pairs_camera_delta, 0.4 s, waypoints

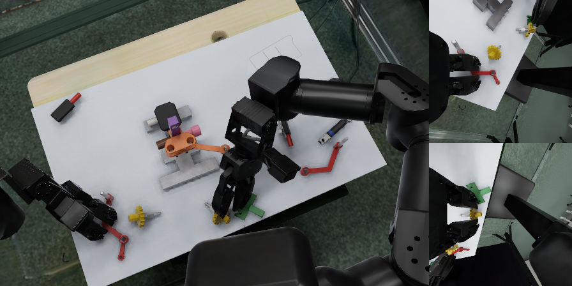R 36 157 987, -18 85 50, -72 23 -65, 31. L -262 200 1012, 40 52 75, -59 78 -22, 12. Camera 1046, 1 -28 -96

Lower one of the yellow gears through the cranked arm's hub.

R: position x=-4 y=+15 z=+8 rotation rx=-0.2 ry=-0.1 rz=+0.1 grip=-2 | L: position x=+0 y=+0 z=+0 rotation rx=+0.0 ry=+0.0 rz=+0.1 grip=-12
